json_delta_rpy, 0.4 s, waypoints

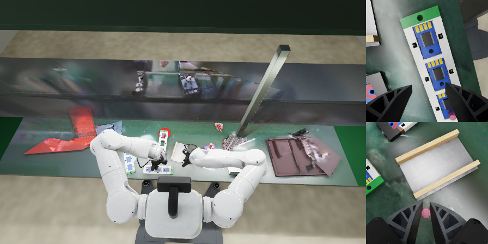R 363 -47 81, 28 31 -91, 75 -66 1, 10. L 326 157 61, -1 -1 -100, -95 30 1, 54. Camera -96 -41 1377, 51 2 -86, 3 -100 -1

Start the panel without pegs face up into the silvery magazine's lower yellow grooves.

{"right": {"position": {"x": -44.7, "y": 123.0, "z": -10.8}, "rotation": {"roll": 0.5, "pitch": -0.1, "yaw": -2.2}, "grip": 0.00}, "left": {"position": {"x": 46.8, "y": 116.4, "z": 14.0}, "rotation": {"roll": 0.6, "pitch": -0.8, "yaw": -24.2}, "grip": 0.88}}
